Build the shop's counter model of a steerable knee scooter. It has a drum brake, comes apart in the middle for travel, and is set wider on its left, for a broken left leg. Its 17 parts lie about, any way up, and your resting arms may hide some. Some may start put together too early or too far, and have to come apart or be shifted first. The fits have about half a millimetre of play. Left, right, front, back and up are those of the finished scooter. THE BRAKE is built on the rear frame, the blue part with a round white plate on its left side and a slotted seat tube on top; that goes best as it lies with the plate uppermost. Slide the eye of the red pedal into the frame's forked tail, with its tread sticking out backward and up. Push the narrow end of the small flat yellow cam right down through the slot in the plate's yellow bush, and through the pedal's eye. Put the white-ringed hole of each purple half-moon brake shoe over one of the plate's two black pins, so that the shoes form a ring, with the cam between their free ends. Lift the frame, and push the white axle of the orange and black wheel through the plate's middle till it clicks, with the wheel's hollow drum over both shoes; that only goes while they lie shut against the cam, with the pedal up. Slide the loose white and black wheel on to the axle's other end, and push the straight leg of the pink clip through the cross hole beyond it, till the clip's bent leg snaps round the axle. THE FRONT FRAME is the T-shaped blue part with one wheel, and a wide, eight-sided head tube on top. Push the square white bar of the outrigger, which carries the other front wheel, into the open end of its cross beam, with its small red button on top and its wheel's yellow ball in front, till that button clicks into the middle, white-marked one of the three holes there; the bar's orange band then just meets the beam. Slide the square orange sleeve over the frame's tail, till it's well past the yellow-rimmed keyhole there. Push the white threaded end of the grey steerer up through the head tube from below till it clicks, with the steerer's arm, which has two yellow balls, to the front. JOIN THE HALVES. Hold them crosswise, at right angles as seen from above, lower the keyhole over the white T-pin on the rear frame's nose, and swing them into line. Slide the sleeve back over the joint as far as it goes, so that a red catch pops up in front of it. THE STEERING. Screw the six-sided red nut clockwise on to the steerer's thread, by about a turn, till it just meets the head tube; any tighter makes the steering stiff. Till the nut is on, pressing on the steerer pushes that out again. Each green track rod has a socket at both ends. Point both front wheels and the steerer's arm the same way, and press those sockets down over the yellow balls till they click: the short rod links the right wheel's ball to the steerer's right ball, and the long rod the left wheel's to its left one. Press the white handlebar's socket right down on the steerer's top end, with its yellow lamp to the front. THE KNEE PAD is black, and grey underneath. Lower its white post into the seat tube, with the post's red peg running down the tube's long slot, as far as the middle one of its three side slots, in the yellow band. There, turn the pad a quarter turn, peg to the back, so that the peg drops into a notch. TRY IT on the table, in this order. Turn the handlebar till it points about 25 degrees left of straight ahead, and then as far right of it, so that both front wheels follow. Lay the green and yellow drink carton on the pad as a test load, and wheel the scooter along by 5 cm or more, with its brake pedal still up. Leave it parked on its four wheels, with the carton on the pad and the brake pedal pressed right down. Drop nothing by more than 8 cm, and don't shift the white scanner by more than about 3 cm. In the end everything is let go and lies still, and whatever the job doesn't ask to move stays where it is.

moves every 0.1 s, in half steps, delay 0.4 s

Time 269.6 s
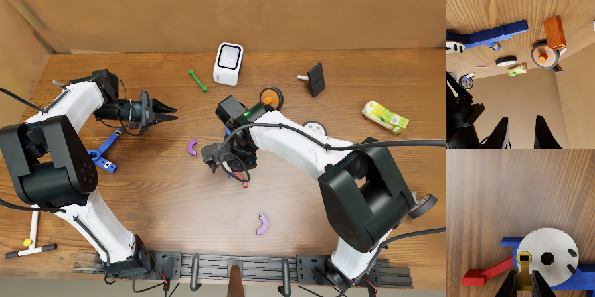C567 R498671311475596493475500597012 L461651342586549515494480598017

R504498504500502498490
R506496508502504498490
R513488513504508496490
R519480519506512494490
R517480519506510494490
R513482519508508496490
R505484518508504500490
R501488514506502500490
R499490512506502500490
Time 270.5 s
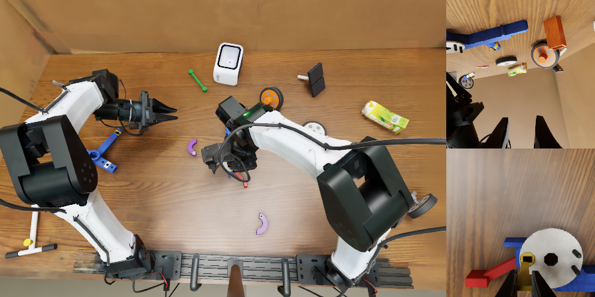C567 R499671310476597492476502597012 L461651342586549515494480598017

R496494508506500502490
R494496506504498502490
R496498502
R498500500
hold
hold
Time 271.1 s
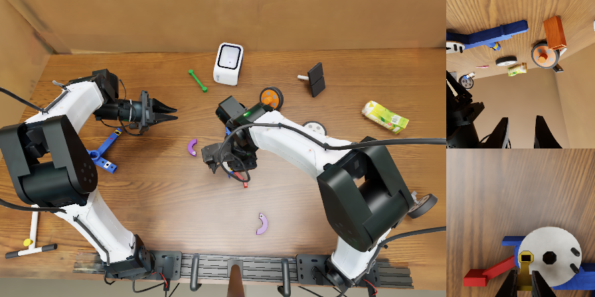C567 R498671311475597494476500597012 L461651342586549515494480598017

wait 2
R500502500
R500504500
R502506502
R502508502
R502510500
R502510500
R502510500
R502510502
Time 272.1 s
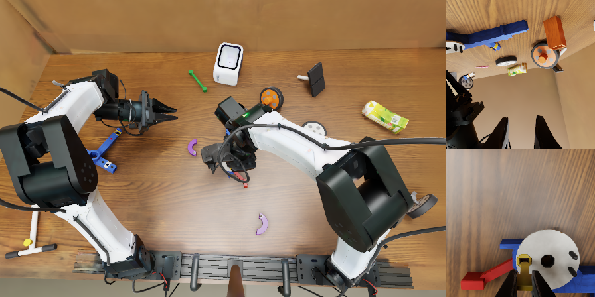C567 R498672311475597494476500597012 L461651342586549515494480598017

R502508502
R502508500
R502506500
R502504500
hold
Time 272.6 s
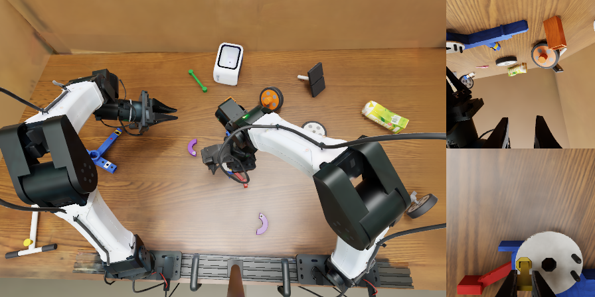C567 R498674311475597494476500597012 L461651342586549515494480598017

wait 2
R502504502
R502506502
R502508502
R502508502
R502508502
R502508502
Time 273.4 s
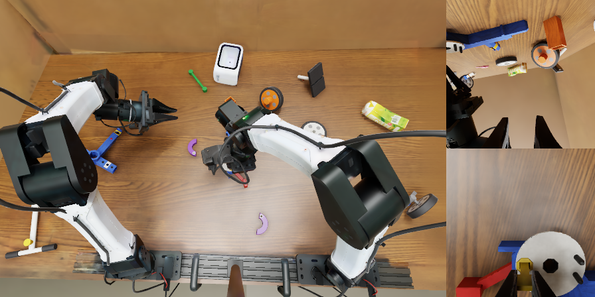C567 R498675311475597494476500597012 L461651342586549515494480598017

R502510502
R502510502
R504510500
R502508502
R502508502
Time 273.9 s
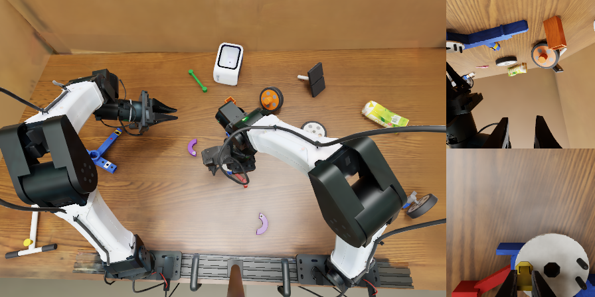C567 R498677311475597494476500597012 L461651342586549515494480598017

R502508502
R502504502
hold
hold
hold
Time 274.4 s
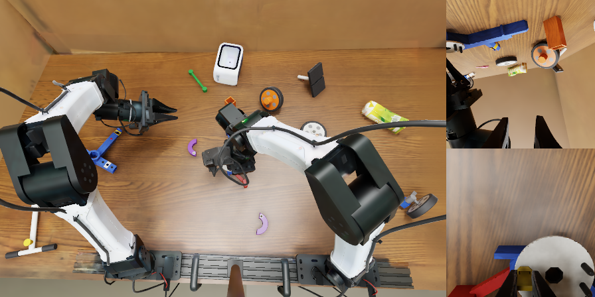C567 R498679311475597494476500597012 L461651342586549515494480598017

hold
R502502500500500500527
R500502500500500500527
R498480510504500502519
R493456520508502506500
R495446522508502506500
R495436522510502508500
R499430520508500508500
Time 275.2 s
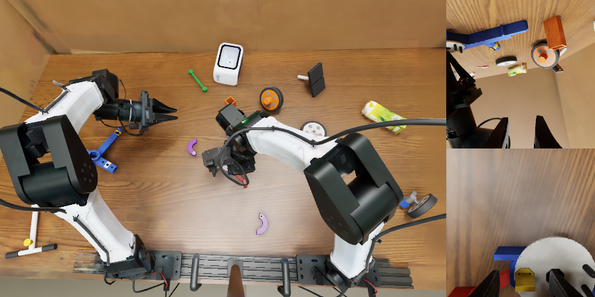C567 R498679311475597494476500597037 L461651342586549515494480598017

R503428516508500506500
R503436518508500506500
R503446518508500506500
R499454520508500508500
R497454522510500508500
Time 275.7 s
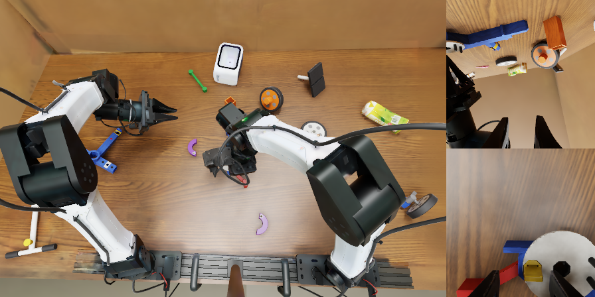C567 R500676309478597490476504597037 L461651342586549515494480598017

R493454524510500510500
R493454524510500510500
R493454524510500510500
R491454524510500510500
R491462520510500508500
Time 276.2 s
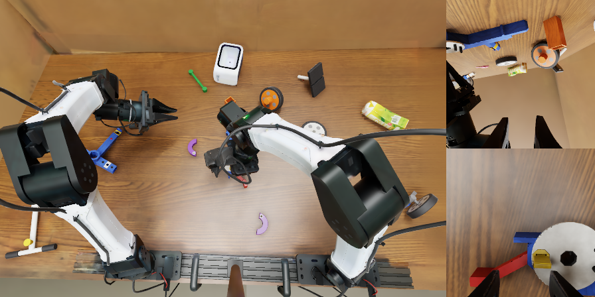C567 R501675308479597489475505597037 L461651342586549515494480598017

R494476510506500506500
R498492502
hold
hold
hold
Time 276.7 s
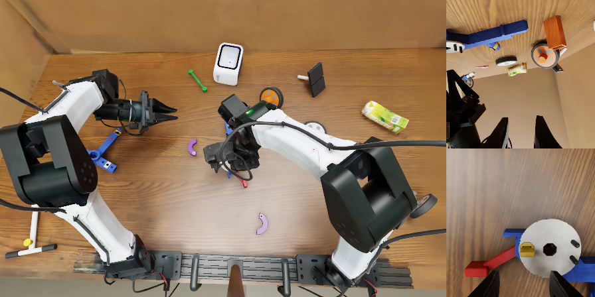C567 R500669311475597494475500597037 L461651342586549515494480598017

R514496495498510500500
R530490491498520500500
R565474481500544502500 L509504488504506504537
R595468469498566502500 L519506475506514508537
R613464467498582502500 L543514444517534517517
R619466468498590502500 L564522419525552527500
R623470466496594500500 L581524398538568532500
R626472466496596498500 L581516392546574536500
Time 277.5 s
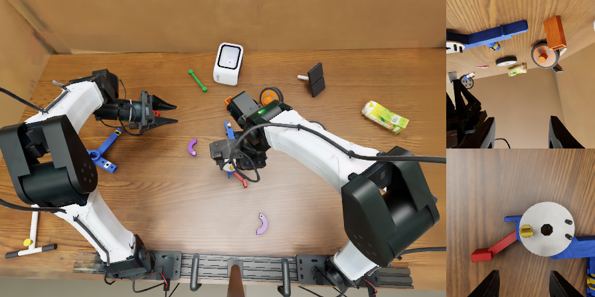C567 R508664309473596500491497600037 L461651342586549515495479598053

R628474464494598498500 L577516390550576538500
R628476464494598498500 L575522390550576538500
R628476464494598500500 L571526390548576540500
R628478464494596500500 L565528395546574540500
R626478466494594500500 L563530397546574540500
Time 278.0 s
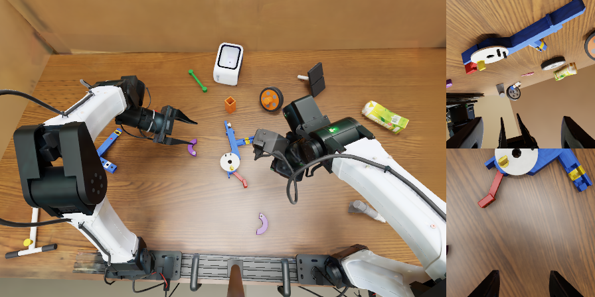C567 R533651304473594519547495588037 L477656324578562491536467587054

R626478466492594502500 L559530399546572540500
R625474468494592502500 L557532401546572540500
R625462474498590502500 L555530405548570540500
R619452480502586500500 L556530411548570538500
R617454480502584500500 L554528413548568538500
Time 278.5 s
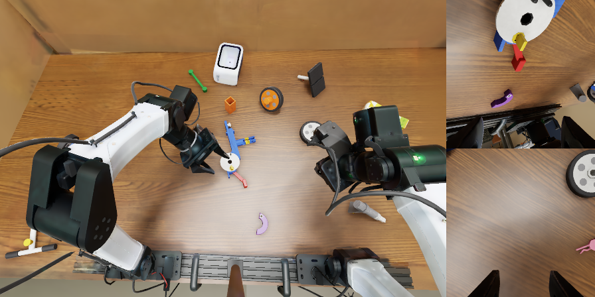C567 R559642296487594531591499542037 L495661301554581475580461545054

R591468484500566500500 L556526421550568536500
R570480489498550500500 L563526431552566534500
R540496494494530500500 L557534443548560532500
R522504499494518500500 L548542454545552530500
R514508499494510500500 L529538481535536520500
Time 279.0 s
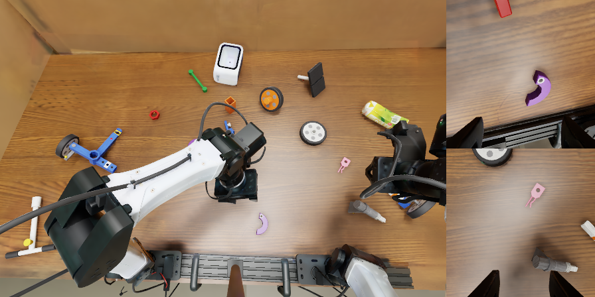C567 R582632290505593536599501486037 L510667278521595477596476489054

R512508501494508498500 L514532497527522513500
R512508501494506498500 L503516512520512507500
R510508502494506498500 L503506516516506503500
R508506502 L505502514512506501500
R504502502 L506500510510504500500
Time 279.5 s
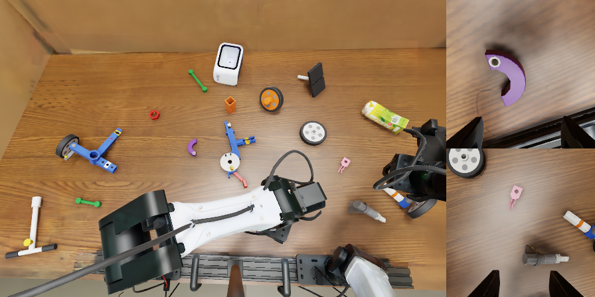C567 R586630290507593535597502476037 L519674265500600491589496454054

L506500508510504500500
L506500508510504500500
L506500506508504500500
L504500506506502500500
L502500504
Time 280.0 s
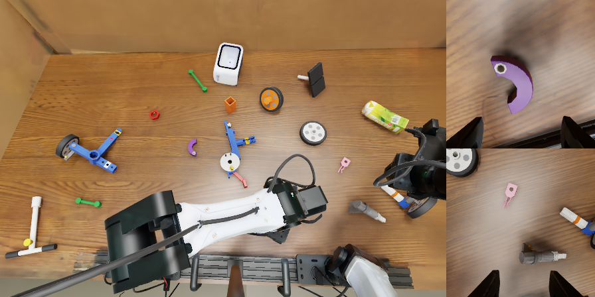C567 R587631290509594533596500472037 L519675267499600495588499453054

hold
hold
hold
hold
L500510498500500500490
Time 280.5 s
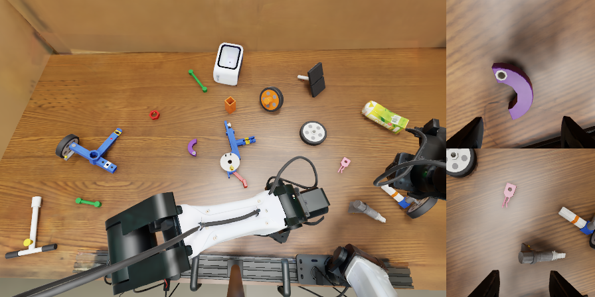C567 R587631290509594532596500472037 L519675268499600499588501452054

L498520496500502498490
L494532494500502500495
L482542491
L473546489498500506500
L471536489498500506500
L474528491498500508500
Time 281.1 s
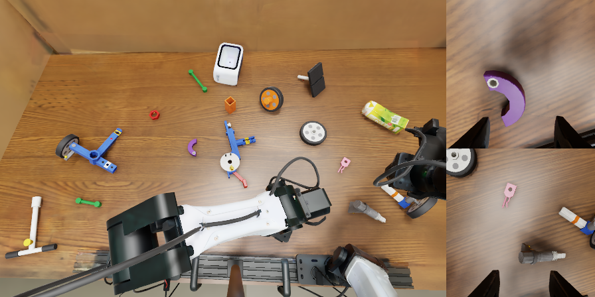C567 R587631290509594532596500472037 L522676268503600500587497452044

L478526493498500508500
L480530493498500506500
L478530493498500506500
L474530493496500508500
L476528493498498508500
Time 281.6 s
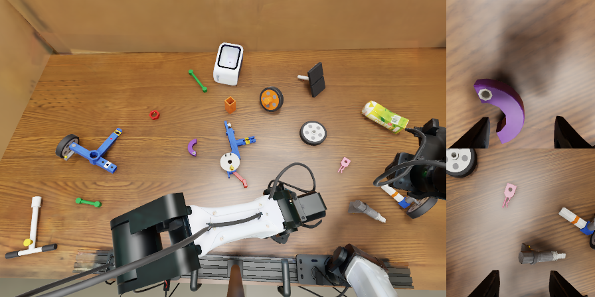C567 R587631290509594532596500472037 L522681268503600500587497451044

L476524493498500506500
L476518493498500506500
L476514493496498508500
L478512495496498506500
L480512495498498506500
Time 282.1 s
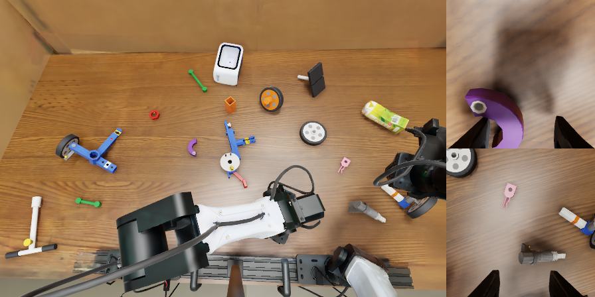C567 R587631290509594532596500472037 L522685268504600501587497451044

L480510495498498506500
L482508495
L488506497
L492502498
hold
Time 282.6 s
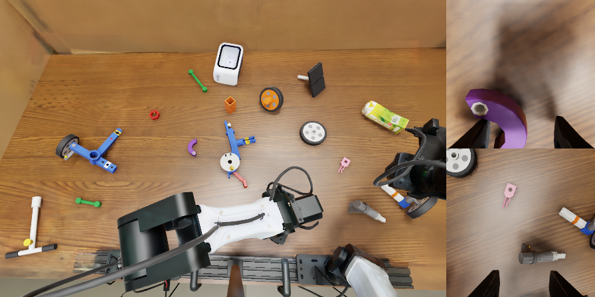C567 R587631290509594532596500472037 L520686267502600500587498451044

hold
hold
L500498500500500500460
L500498500500500500460
L500498500500500500480
L500500502500500500482
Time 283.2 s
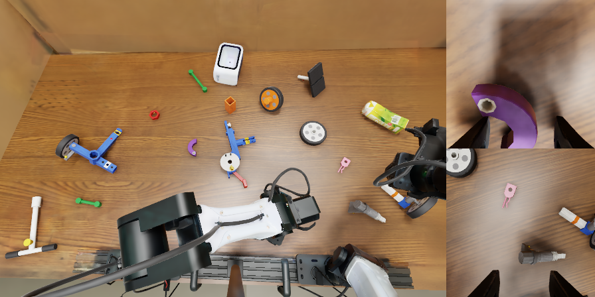C567 R587631290509594532596500472037 L519687267501600500587499451044

L500500502500500500482
L500500500500500500482
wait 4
L498486504
L496472508500498500490
L490452539500490498490
L491434569500482492490
L498430592503476484490
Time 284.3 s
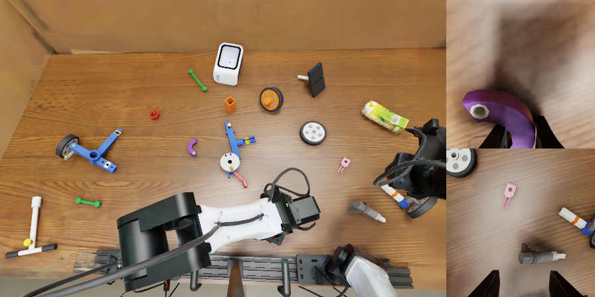C567 R587631290509594532596500472037 L518687267500600500587500451019

L505434594505476480490
L498444586503480484490
L503456564501486486490
L503456566503486486490
L501452572503486486490
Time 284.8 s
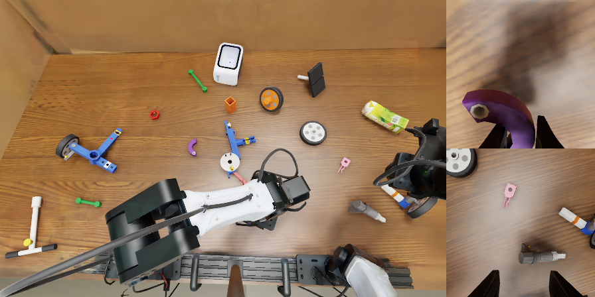C567 R587631290509594532596500472037 L511681277496600498593503464019

L494450586503482484490
L501456570503486484490
L499458566501486486490
L497458570501486488490
L496458580503482486490
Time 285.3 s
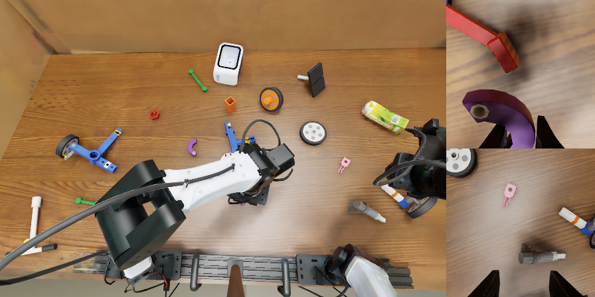C567 R587631290509594532596500472037 L506677291498600497598502478019

L497468570501486488490
L497482556500490492490
L500490548500492494490
L502494544500492494490
L504492540500492494490
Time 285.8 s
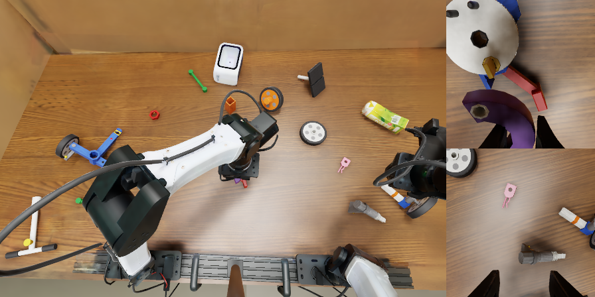C567 R587631290509594532596500472037 L502671305502600499600498492019

L506490536502494494490
L506490532502496494490
L505490528502496494490
L507498526502496494490
L509502524502496494490
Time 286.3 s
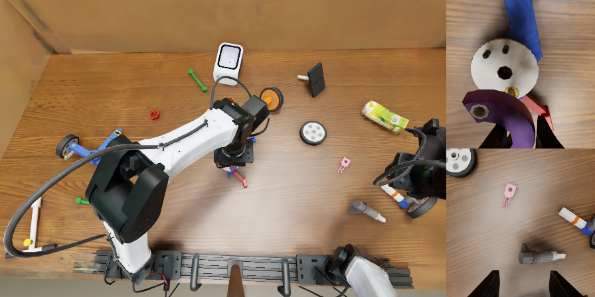C567 R587631290509594532596500472037 L499671311502600499600498498019

L509506522
L509502522
L511498519502498494490
L513494517504498494490
L515494517504498494490
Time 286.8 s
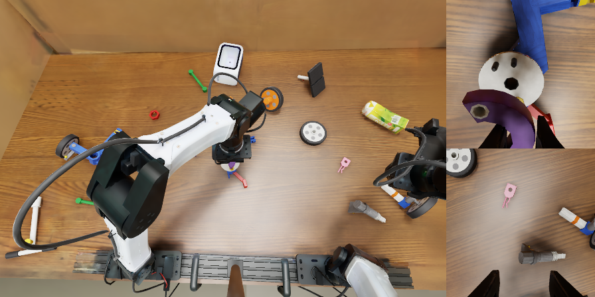C567 R587631290509594532596500472037 L498672313501600498600499501019

L515494515504500494490
L515494515502500494490
L513494513
L506496510
hold
hold
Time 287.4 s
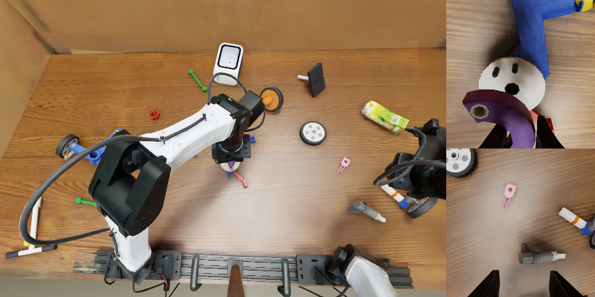C567 R587631290509594532596500472037 L499672315502600499600498501019

hold
hold
hold
hold
L504502502
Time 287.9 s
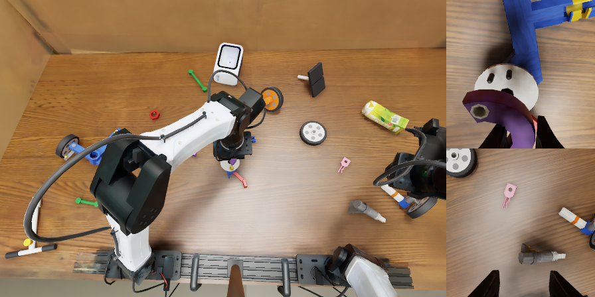C567 R587631290509594532596500472037 L500672316503600499600497502019

L506502502500502498490
L510508504
L512512503498504498490
L510510502
L508512498
L508512498
L506514496500500502490
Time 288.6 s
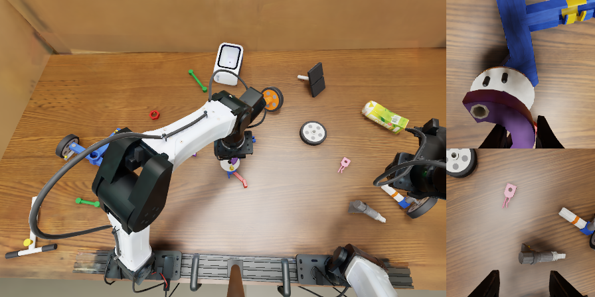C567 R587631290509594532596500472037 L501673317504600499600496502019

L504516492
L502518490500500506490
L502514492
L500512490
L500512490
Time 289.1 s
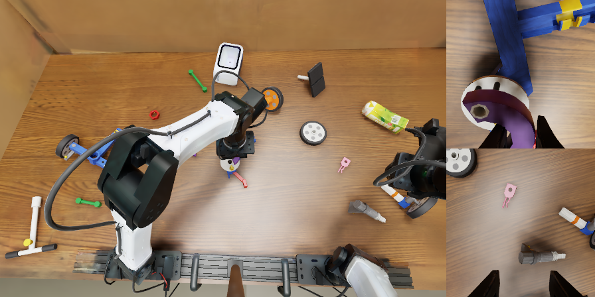C567 R587631290509594532596500472037 L502675317505600498600496501019

L499510488
L499510488
L499508488
L499508488
L498508490
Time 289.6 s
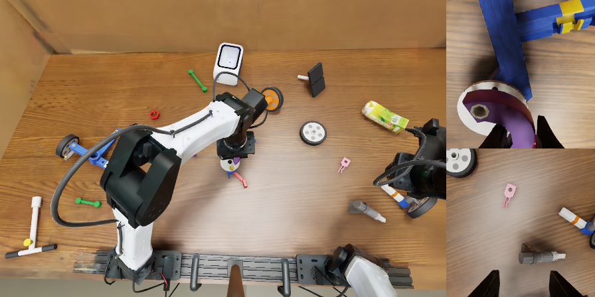C567 R587631290509594532596500472037 L502676318505600499600495501019

L494508492
L492508494
L494506496
L498502498
hold
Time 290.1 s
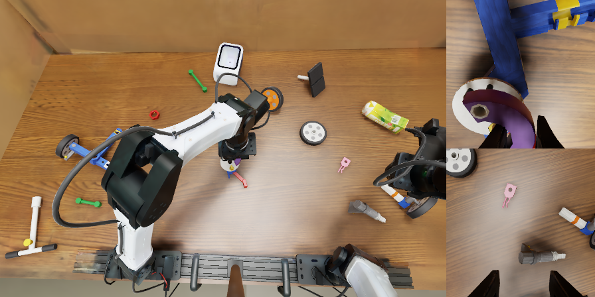C567 R587631290509594532596500472037 L503676317504600499600496501019

hold
L500496498500502498490
L500492498498504496490
L500484498498508494490
L502478498498512490490
L502484498500510492490
L504488496500508494490
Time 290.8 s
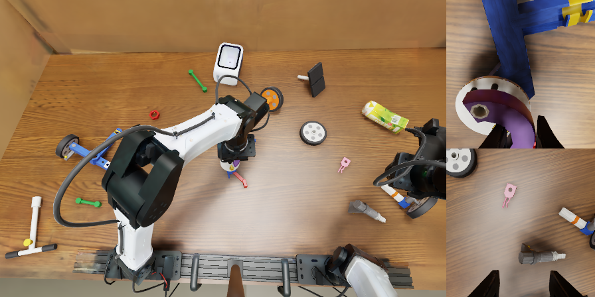C567 R587631290509594532596500472037 L502677316502600498600498501019

L504492496502506496490
L506494500502504496490
L506494500
L506494498502502498490
L506494498
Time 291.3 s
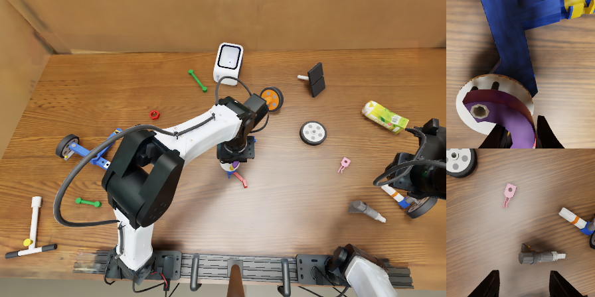C567 R587631290509594532596500472037 L501678315502600497600498498019

L506494498
L504494498
L504494498
L504494498
L504494498
L504494498
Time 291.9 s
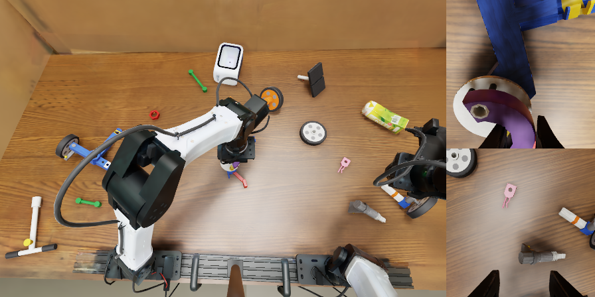C567 R587631290509594532596500472037 L502678315502600498600498497019

L504494498
L502490500500504496490
L502484502500504494490
L502476502500506492490
L500468504499508488490
L500472506502508490490
L500480504504506494490
L498492504
L500500504504500500490
L498496508
L498494508
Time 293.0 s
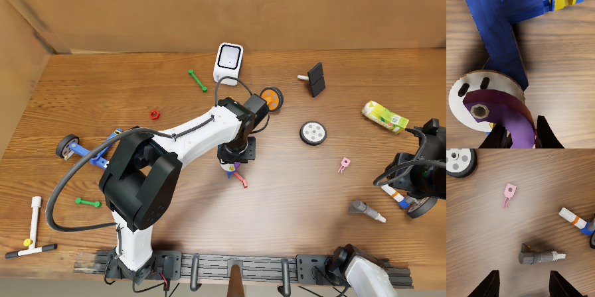C567 R587631290509594533596500472037 L503676314505600497600495492019

L500496508
L500494508
L500494508
L500494506
L498494506
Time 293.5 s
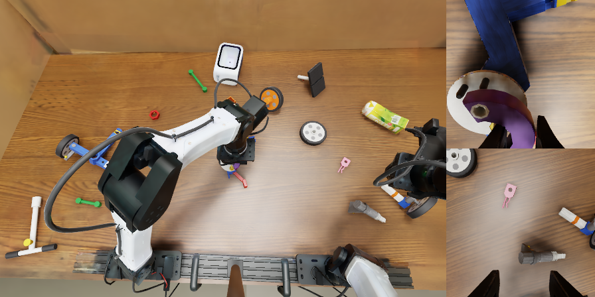C567 R587631290509594533596500472037 L502678314505600498600494492019

L498494506
L498494506
L498494506
L500494506
L500494506
L500494506
L500494506
L500494506
L500494506
L500494506
L502494504
L502494504
L502494504
L502496504
L502496502
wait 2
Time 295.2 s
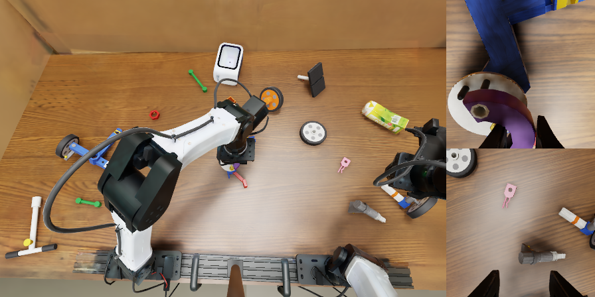C567 R587631290509594533596500472037 L502678314505600498600495492019

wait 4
L500502500
L500504500
L500508500
L500510500
L500512500
L500516500
L500518498
L498520496
L496520494
L494520492
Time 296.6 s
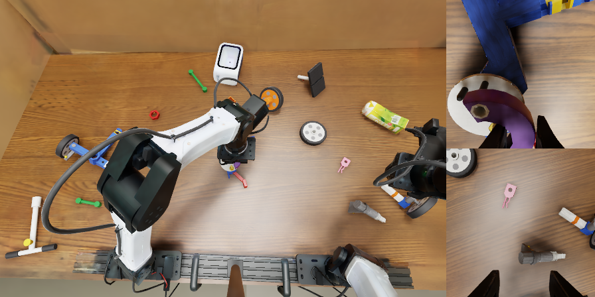C567 R587631290509594533596500472037 L503677315506600500599494492019

L494520492496500504490
L494520492496500504490
L492520492496498504490
L492520492496498504490
L492518490494498504490
L494514492496500504490
L496512494
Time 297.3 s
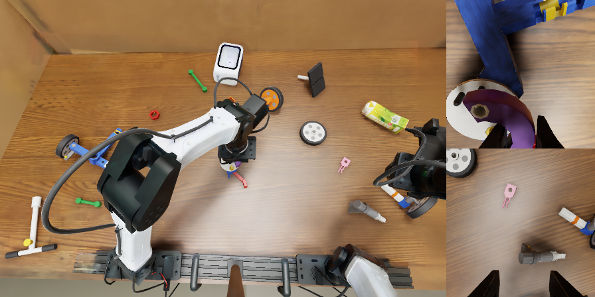C567 R587631290509594533596500472037 L504677316507600501599493492019

L496512494
L496510496
L502488504500500500490
L508466510506500496490
L511460512506500496490
L513454513508500494490
L515444517508500492490
L517434517510500492490
